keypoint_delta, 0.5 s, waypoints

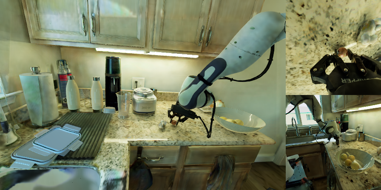R 244 406 690, -12 96 24, -94 -19 29, 36. Camera 427, 2 31 95, 100 -7 0

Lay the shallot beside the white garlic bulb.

R500502506513505493480496504
